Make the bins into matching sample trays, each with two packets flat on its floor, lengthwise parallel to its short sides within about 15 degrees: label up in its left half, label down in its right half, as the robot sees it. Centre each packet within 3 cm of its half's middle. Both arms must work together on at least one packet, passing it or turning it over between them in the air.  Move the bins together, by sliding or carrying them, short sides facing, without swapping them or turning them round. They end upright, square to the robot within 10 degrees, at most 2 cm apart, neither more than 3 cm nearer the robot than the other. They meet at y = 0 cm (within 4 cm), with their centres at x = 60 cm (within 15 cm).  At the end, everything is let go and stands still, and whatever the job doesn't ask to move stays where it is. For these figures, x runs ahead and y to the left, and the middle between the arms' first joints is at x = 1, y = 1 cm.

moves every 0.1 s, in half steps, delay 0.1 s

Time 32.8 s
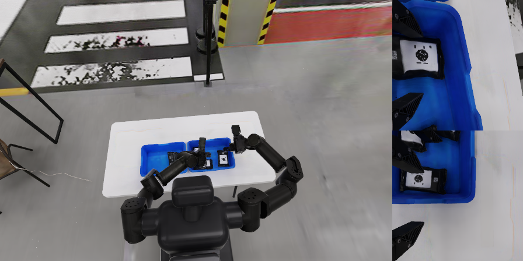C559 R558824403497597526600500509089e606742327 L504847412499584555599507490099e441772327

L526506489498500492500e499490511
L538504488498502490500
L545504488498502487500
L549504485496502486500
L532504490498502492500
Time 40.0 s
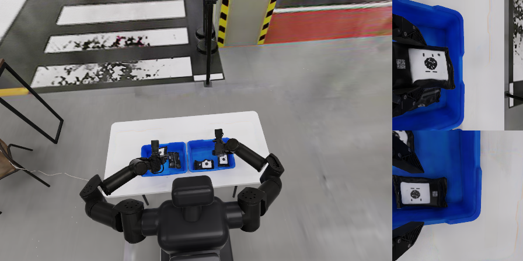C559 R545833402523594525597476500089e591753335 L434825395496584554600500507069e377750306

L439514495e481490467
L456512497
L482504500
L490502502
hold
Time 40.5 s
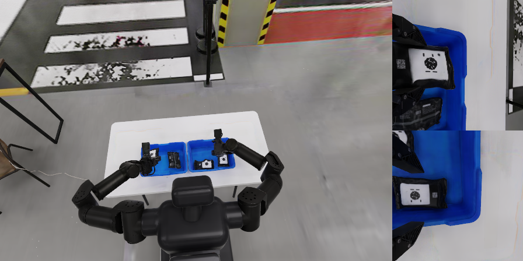C559 R545833402524594525597475500089e591751337 L422828394495584554600500510069e372747300

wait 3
R501522503 L501510503
R501544507 L502520501
R501564507 L503546499
R499574506 L504566497
R501564503 L501576494498502499490
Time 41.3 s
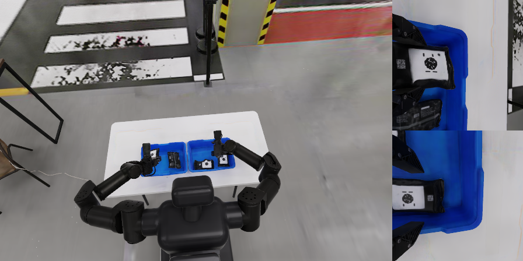C559 R544841404523594526597476500089e589753337 L422834395495583555600500509069e374749300

R501552498 L498576495
R492534498501502512500 L497560496
R484524496499500522500 L500544496
R488508498500500518500 L498524499
R491500500500500509500 L499516497
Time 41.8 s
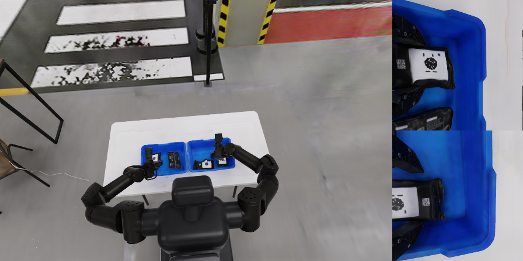C559 R542851404514596526599485500089e587756336 L422848394496584554600500508069e378755301

R478496499501500512500 L501508498500500500521
R469494499500500516500 L501504498498500499521
R471494498500502513500 L500500500498500499518
R478496499499502511500 L500500500500500500508
R487498500501500507500
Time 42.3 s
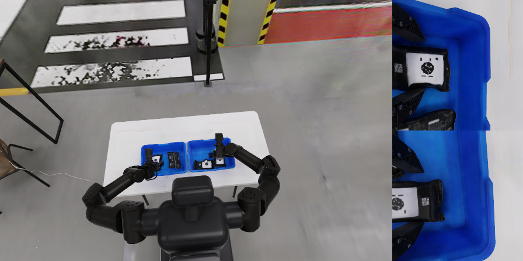C559 R536850404504597526600496500089e588756335 L422849394496584554600500508088e378755301

R496500500
hold
hold
hold
R507498499499498502500 L501492498
R515496497500494504500 L502482496
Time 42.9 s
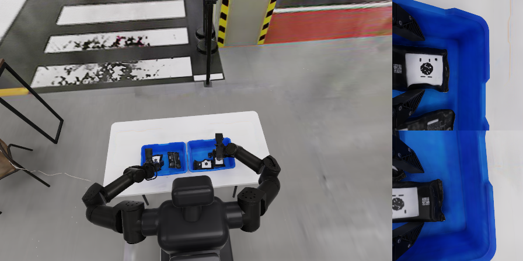C559 R535850404501597526600499500089e589756335 L422849394496584554600499508089e378755301

R514506499 L501460494500502500500
R506516501 L502440492500506500500
R499518497 L509416491500518500500
R497516496 L518404487499528497500
R499500497498500499483 L525408491499534497500
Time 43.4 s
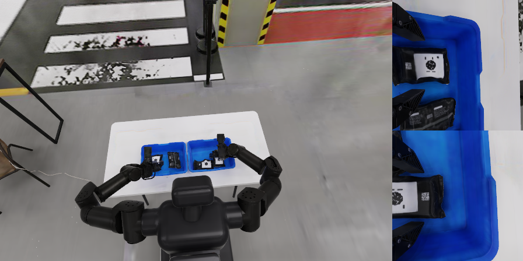C559 R537852404499597526600500502089e590755334 L424837390501585552600499500089e373749299

R498490495498500499483 L531420494499536497500
R497490496500500500460 L529446497499526497500
R500496500500500500460 L519464503501516498500
R502500501500500500460 L512486499500508500500
R503502499500500500460 L501492503
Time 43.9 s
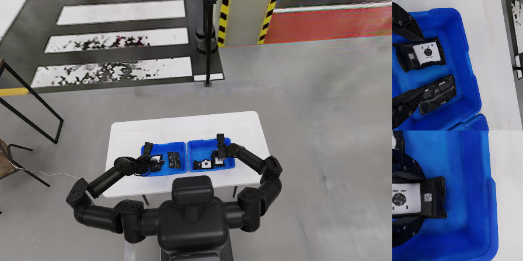C559 R537851404499597526600500502065e591755334 L431823389515586549597496478089e370740300

R501502498500500500460
R501502498499500497460
hold
hold
hold
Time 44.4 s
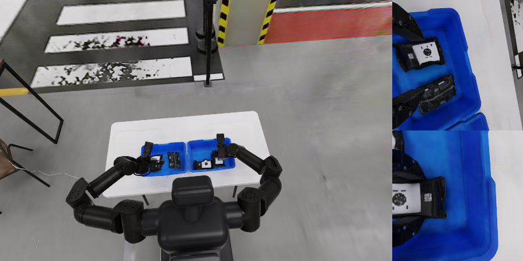C559 R537851404500597526600500502065e590755334 L431822389515586549597496477089e370740300

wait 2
R501496498 L513500500498504499500
R501488498 L525502500498510499500
R500466500 L554502501497524496500
R502446505 L572504500496532495500
R503420511504498502490 L597502502496540495500
